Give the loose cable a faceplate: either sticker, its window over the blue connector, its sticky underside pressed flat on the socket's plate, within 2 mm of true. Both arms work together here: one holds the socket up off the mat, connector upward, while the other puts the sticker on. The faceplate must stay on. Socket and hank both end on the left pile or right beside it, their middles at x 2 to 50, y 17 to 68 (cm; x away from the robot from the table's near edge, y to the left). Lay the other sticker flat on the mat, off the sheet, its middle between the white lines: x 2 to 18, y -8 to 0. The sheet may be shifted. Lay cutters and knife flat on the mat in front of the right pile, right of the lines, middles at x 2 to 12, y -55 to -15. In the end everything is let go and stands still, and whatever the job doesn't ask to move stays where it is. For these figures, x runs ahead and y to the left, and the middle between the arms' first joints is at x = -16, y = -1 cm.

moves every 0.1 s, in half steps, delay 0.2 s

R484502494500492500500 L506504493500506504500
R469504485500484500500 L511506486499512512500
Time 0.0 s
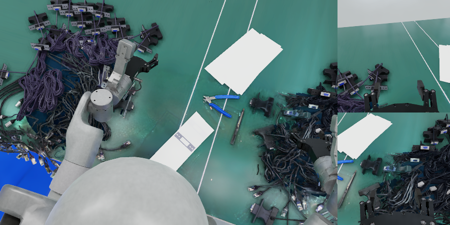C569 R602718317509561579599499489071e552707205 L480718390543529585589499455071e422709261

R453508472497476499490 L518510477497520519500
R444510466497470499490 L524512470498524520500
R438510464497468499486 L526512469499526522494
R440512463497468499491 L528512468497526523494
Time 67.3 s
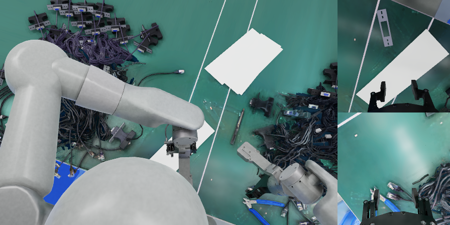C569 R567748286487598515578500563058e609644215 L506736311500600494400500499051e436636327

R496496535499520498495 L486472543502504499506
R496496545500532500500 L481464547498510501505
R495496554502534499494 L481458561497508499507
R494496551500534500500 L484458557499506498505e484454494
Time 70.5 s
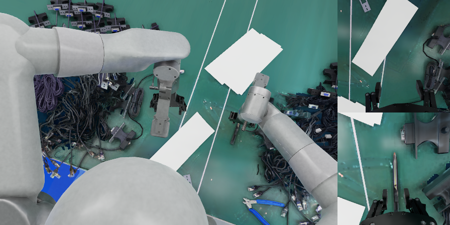C569 R560752337507598516592499461030e590665257 L498716337500600491401501514067e432613323

R501504502500502500495
R503510501500502500495
R501512502
R501512502
R500514500
R501514497
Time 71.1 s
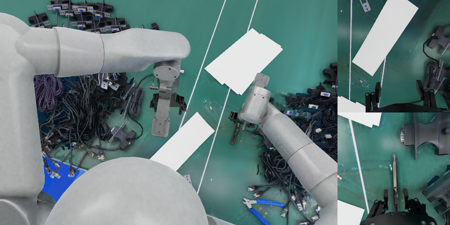C569 R561754338507598516592499461026e589666257 L498716337500600491401501514067e432613323

R499514498
R500514500e494516496
R499512498e493518494
R497514497
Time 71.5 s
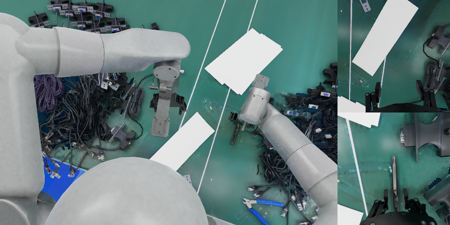C569 R561757338508598516592499461026e589668257 L498716337500600491401501514067e432613323

R499514498
R498512501
R499508498
R499508498
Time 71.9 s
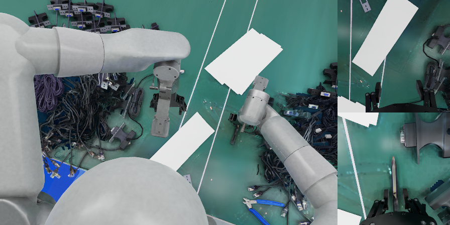C569 R561759338507598516592499460026e588669257 L498716337500600491401501514067e432613323

R499508498
R499508498
R497508499
R499510498
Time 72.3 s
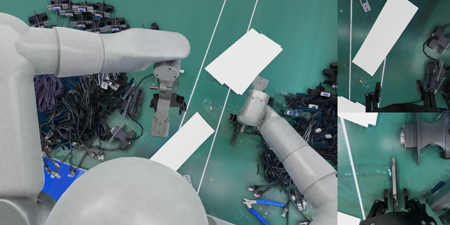C569 R562760338507598516592499460026e587670257 L498716337500600491401501514067e432613323

R498510496
R500500500
hold
hold
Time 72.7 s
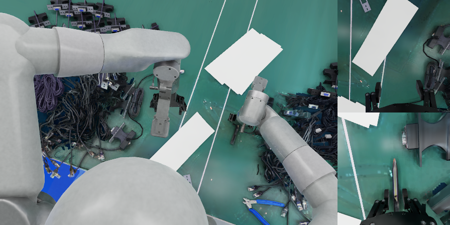C569 R561760338507598516592500461025e587670257 L498716337500600491401501514067e432613323

hold
R500502500500500500490
R500502500500500500490
R500502500500500500478
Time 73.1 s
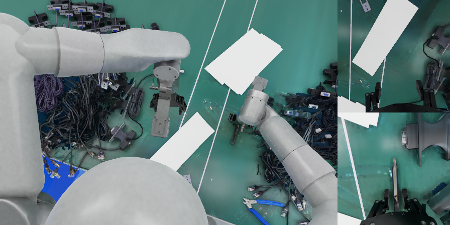C569 R561760338507598516592500460022e587670258 L498716337500600491401501514067e432613323

R498502501502500499483
R500502500502500499491
R499502498501500502491
R499502498501500502491
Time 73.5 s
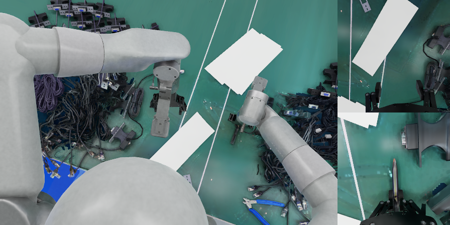C569 R561760338508598516592499461009e587670257 L498716337500600491401501514067e432613323

hold
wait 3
R498488496500498500491
R497476493500496500491
R496462482500492500491
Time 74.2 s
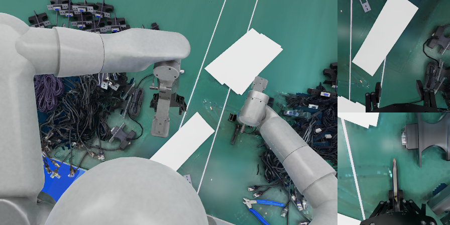C569 R561760337507598516592500461009e588669256 L498716337500600491401501514067e432613323

R496454476502490499491
R493464459502488499491
R489474444502486499491
R493486455501490497491
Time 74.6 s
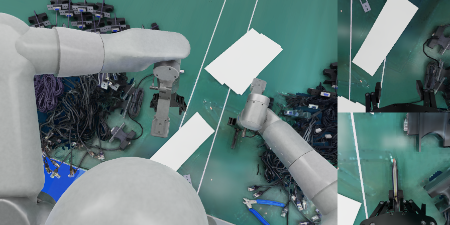C569 R558753329505598517595500469009e593667251 L498716337500600491401501514067e432613323

R494496452499490498491
R488496442500488500491
R489498439500490500491
R488500438500490500491
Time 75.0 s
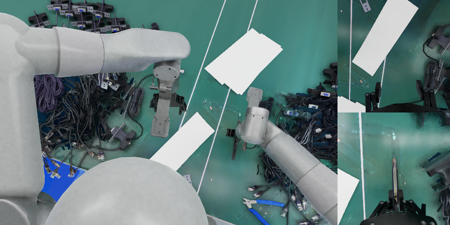C569 R556752320504598517597500476009e597666245 L498716337500600491401501514067e432613323

R488500433500488500491
R490500437499488498491
R488498438501488497491
R486498434502488499491
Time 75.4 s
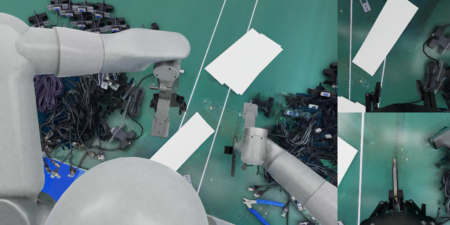C569 R552752305503598518599499486009e601664235 L498716337500600491401501514067e432613323

R488500438500490500491
R488500438498490501491
R485498435500488500491
R489498439499488498491
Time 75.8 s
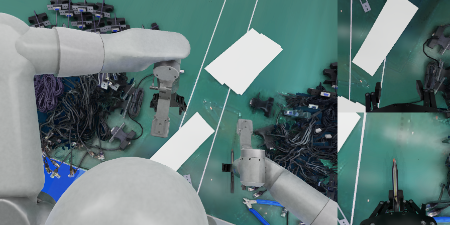C569 R549752292502598518600500494009e604662228 L498716337500600491401501514067e432613323

R489506446500490500491
R492512456500492500491
R493514459498494501491
R495516478
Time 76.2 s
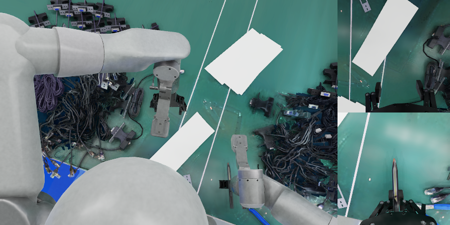C569 R547753282501598518600499501009e605661223 L498716337500600491401501514067e432613323

R500520489
R502520495
R501518497
R499514498
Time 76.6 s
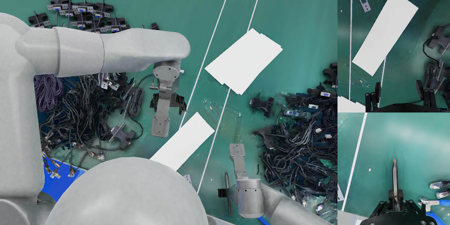C569 R546756279500598518600500502009e605662221 L498716337500600491401501514067e432613323

R500510500
R501510502
R502510504
R502508504
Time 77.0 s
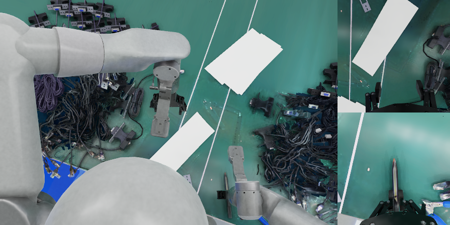C569 R546759278500598518600500502009e605662221 L498716337500600491401501514067e432613323

R502504504
R502504504
R502502504501498497519
R502498504501498497519
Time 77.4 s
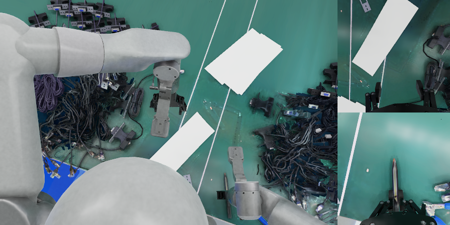C569 R546760278500598518600500502010e604663221 L498716337500600491401501514067e432613323

R502498504500500500516
R500498504500500500505
R502498505
R503498507
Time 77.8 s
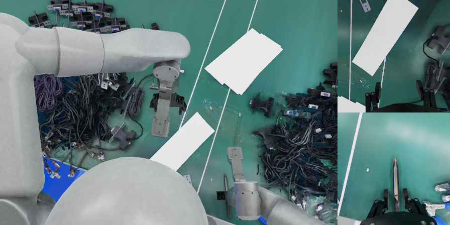C569 R546760278500599517600499503027e604663221 L498716337500600491401501514067e432613323

R502498505
hold
hold
hold
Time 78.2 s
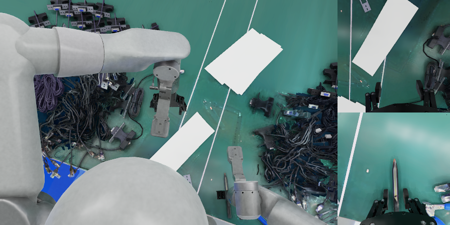C569 R546760278500598518600499503027e604663221 L498716337500600491401501514067e432613323

hold
R500488500
R500476500
R510456507503500501505
R521444513502500499505
R540434526502500499514
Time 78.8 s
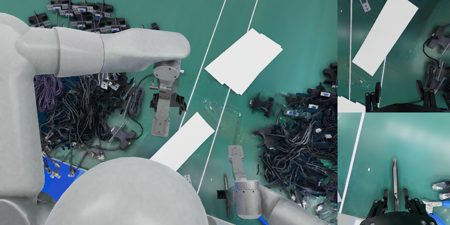C569 R546755279500598517600500503029e605661220 L498716337500600491401501514067e432613323

R550428535502500499511
R566424541504502498520
R569424544504500498515
R569428544504502498520
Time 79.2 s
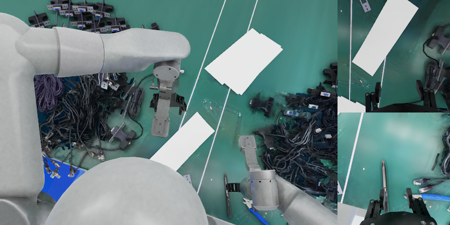C569 R555742284499599517600500504045e607653217 L498716337500600491401501514067e432613323

R565432544504502498513
R551448532502502499512
R536462523502502499507
R518482512
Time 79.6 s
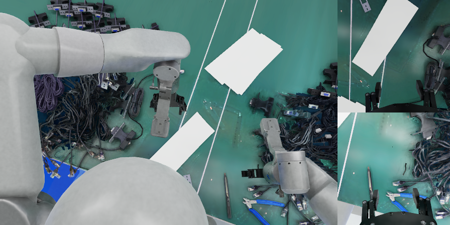C569 R567729291500598517600500504066e609647214 L498716337500600491401501514067e432613323

R507494506
hold
hold
hold
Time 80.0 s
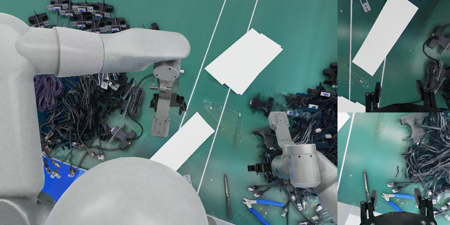C569 R569727293500598518600499503069e609646213 L498716337500600491401501514067e432613323

hold
hold
hold
hold
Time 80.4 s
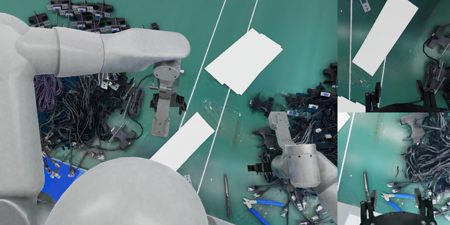C569 R569727293500598518600499503069e609646213 L498716337500600491401501514067e432613323

hold
hold
hold
hold
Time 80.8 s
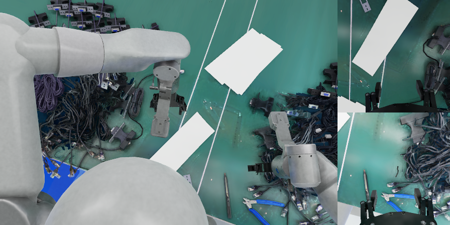C569 R569727293500598518600499503069e609646213 L498716337500600491401501514067e432613323

hold
hold
hold
hold
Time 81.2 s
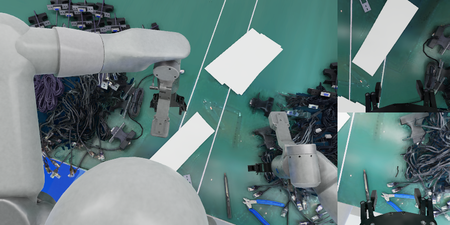C569 R569727293500598518600499503069e609646213 L498716337500600491401501514067e432613323

done
